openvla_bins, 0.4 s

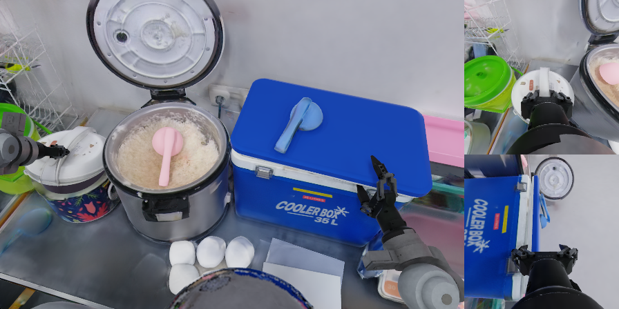R 325 36 786, -15 -76 63, 2 -64 -77, 102. L -520 -10 970, -1 0 100, 100 8 1, 34. Camera 1027, 2 -64 -77

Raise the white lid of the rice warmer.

128 128 128 128 128 128 255 133 97 127 85 122 133 0
